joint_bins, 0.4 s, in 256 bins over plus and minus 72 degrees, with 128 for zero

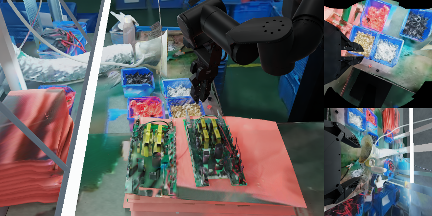R joints 25 -21 -17 -159 -57 72 -29, 372 -222 225, 80 12 -58, 15 -99 0, 108. L joints -60 54 -71 -120 86 87 20, 322 203 86, 6 -6 -100, -88 -48 -2, 19. Camera 389 1112 800, 6 -76 -64, -100 -7 0

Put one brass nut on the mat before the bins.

128 128 128 128 128 128 128 255 106 130 101 124 97 120 90 43
